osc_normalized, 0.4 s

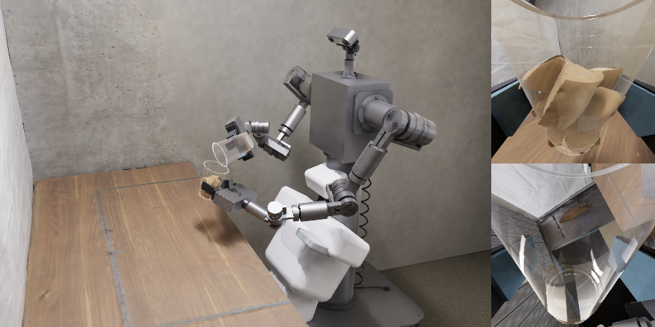R 478 73 335, 47 88 3, -41 25 -88, 75. L 557 30 186, 55 -79 27, -79 -60 -13, 76. Camera 1027 1679 890, -32 -88 -34, -94 34 0

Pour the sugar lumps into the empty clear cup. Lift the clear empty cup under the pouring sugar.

[0.024, -0.012, 0.007, 0.045, 0.073, -0.001, -0.77, 0.000, 0.000, 0.000, 0.000, 0.000, 0.000, -0.80]
